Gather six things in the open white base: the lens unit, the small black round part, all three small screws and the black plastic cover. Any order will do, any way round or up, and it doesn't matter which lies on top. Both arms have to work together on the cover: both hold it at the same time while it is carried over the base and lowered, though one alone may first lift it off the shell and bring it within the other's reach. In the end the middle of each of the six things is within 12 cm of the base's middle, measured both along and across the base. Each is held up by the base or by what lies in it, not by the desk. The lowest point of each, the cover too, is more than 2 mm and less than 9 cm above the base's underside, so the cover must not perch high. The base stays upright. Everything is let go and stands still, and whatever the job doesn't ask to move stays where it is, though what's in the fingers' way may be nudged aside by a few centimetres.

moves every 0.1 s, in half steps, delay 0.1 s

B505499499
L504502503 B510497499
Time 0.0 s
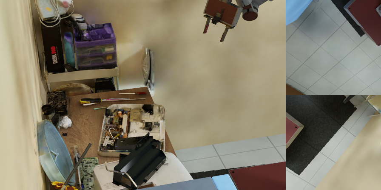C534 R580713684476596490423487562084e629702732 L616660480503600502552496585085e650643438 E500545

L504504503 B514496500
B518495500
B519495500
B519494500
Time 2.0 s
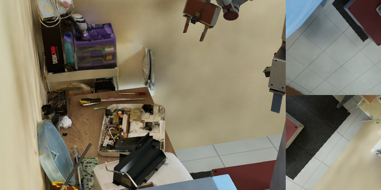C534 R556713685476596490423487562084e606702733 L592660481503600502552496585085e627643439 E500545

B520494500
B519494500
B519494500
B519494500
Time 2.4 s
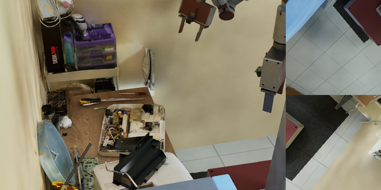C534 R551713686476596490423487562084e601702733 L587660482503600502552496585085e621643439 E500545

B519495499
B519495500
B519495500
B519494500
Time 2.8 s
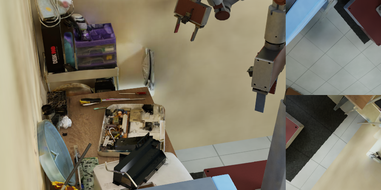C534 R546713686476596490423487562084e596702734 L582660482503600502552496585085e616643440 E500545

B519494500
B519494500
B519494500
B519494500
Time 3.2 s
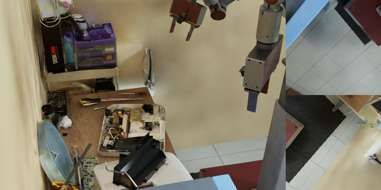C534 R541713686476596490423487562084e591702734 L577660482503600502552496585085e611643440 E500545

B519494500
B519494500
B520494500
B520494500
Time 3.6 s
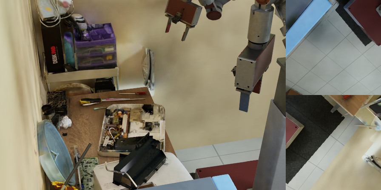C534 R536713686476596490423487562084e585702734 L572660482503600502552496585085e606643440 E500545

B520494500
B519494499
B519494499
B519495500
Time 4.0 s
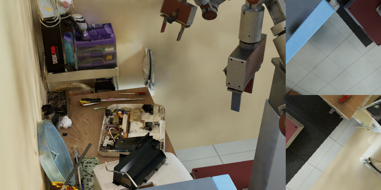C534 R531713687476596490423487562084e580702734 L567660482503600502552496585085e601643440 E500545

B519495500
B519495500
B519494500
B519494500
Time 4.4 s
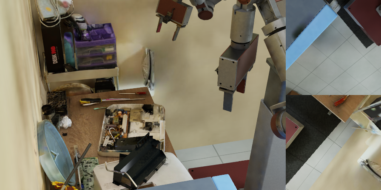C534 R526713687476596490423487562084e575702734 L562660483503600502552496585085e596643440 E500545

B519494500
B519494500
B519494500
B519494500
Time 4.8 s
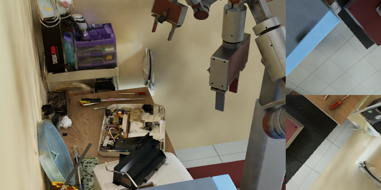C534 R520713687476596490423487562084e570702735 L557660483503600502552496585085e591643441 E500545

B519494500
B519494500
B519494500
B519495500
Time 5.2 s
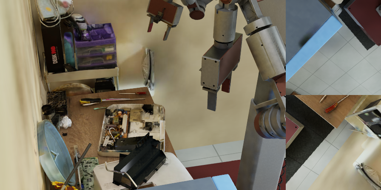C534 R515713687476596490423487562084e565702735 L552660483503600502552496585085e586643441 E500545

B519495500
B519495500
B519494500
B519494500
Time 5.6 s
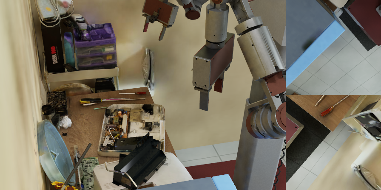C534 R510713687476596490423487562084e560702735 L547660483503600502552496585085e581643441 E500545

B519494500
B520494500
B520494500
B520494500
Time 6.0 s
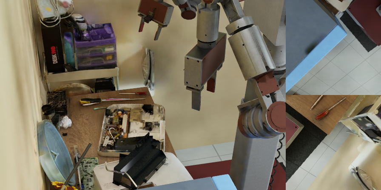C534 R505713688476596490423487562084e555702735 L541660484503600502552496585085e576643441 E500545

B519494500
B519494500
B519494500
B519494500
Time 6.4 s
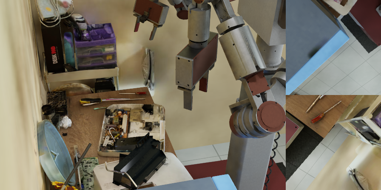C534 R500713688476596490423487562084e550702736 L536660484503600502552496585085e570643442 E500545

B519494500
B519495500
B519495500
B519495500
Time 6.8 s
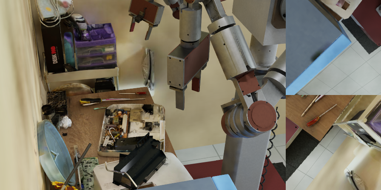C534 R495713688476596490423487562084e545702736 L531660484503600502552496585085e565643442 E500545

B519494500
B519494500
B519494499
B519494499
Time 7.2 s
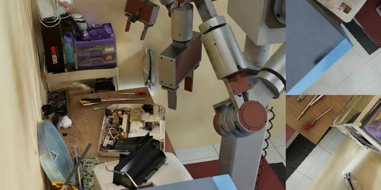C534 R490713688476596490423487562084e540702736 L526660484503600502552496585085e560643442 E500545

B519494500
B519494500
B519494500
B519494500
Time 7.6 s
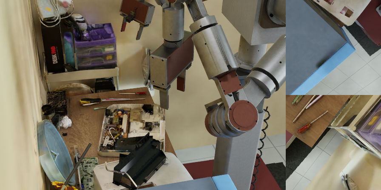C534 R485713689476596490423487562084e535702736 L521660484503600502552496585085e555643442 E500545

B519494500
B519494500
B519495500
B519495500
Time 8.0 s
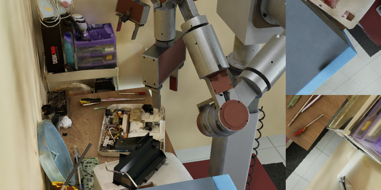C534 R480713689476596490423487562084e530702737 L516660485503600502552496585085e550643443 E500545

B519495500
B520494500
B520494500
B520494500
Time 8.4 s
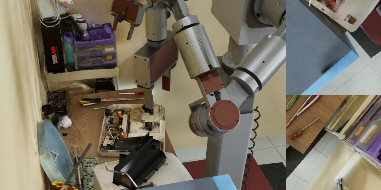C534 R475713689476596490423487562084e524702737 L511660485503600502552496585085e545643443 E500545

B519494500
B519494500
B519494500
B519494500
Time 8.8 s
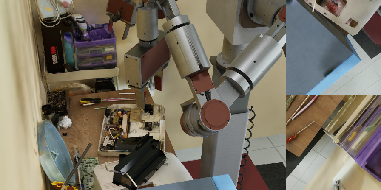C534 R470713689476596490423487562084e519702737 L506660485503600502552496585085e540643443 E500545

B519494500
B519494500
B519494500
B519494500
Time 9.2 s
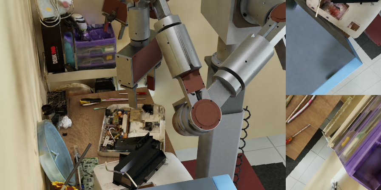C534 R464713690476596490423487562084e514702737 L500660485503600502552496585085e535643443 E500545

B519495499
B519495500
B519495500
B519494500
